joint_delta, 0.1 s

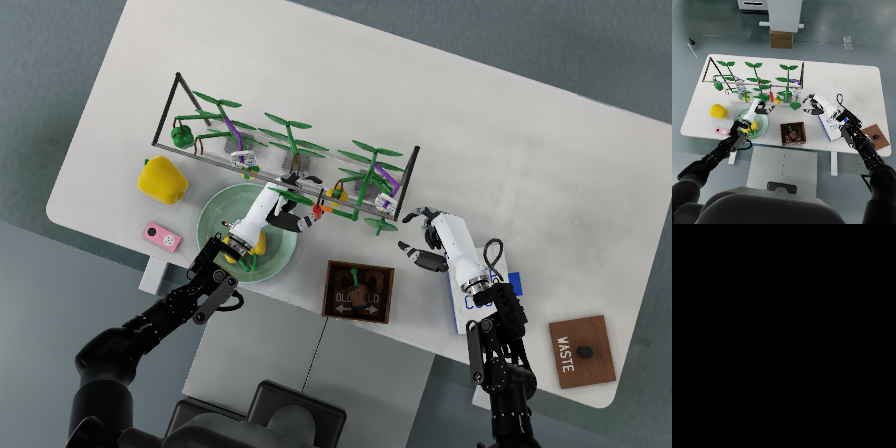R joints 43 -19 37 55 -76 12 13, 484 -66 137, -12 96 -23, 99 12 0, 35, tips -27 115 186, -32 173 207, -38 125 157, -59 130 148, -79 136 140. L joints -21 8 -46 -60 66 20 -16, 494 105 121, 39 -92 -1, 92 39 0, 49, tips 9 107 197, 10 189 202, 23 127 151, 45 133 146, 66 138 140. Camera 279 -9 1560, 12 5 -99, 35 -94 0

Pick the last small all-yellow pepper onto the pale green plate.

R500500500500500500500506t500501500i500499500 L499496499502501501502506t500501500i500500500
